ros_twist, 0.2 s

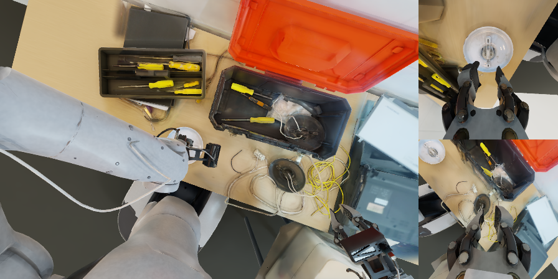R 349 -290 301, 39 55 -74, 88 -45 14, 21. L 241 128 126, 0 -1 -100, -94 -34 1, 31. Camera 373 93 770, -9 -4 -100, 53 -85 -1

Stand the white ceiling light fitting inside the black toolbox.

right_twist: {linear: {x: 0.000, y: 0.000, z: 0.000}, angular: {x: 0.00, y: 0.00, z: 0.00}}
right_gripper: {position: 0.021}
left_twist: {linear: {x: -0.006, y: 0.006, z: -0.011}, angular: {x: 0.00, y: 0.00, z: 0.00}}
left_gripper: {position: 0.032}
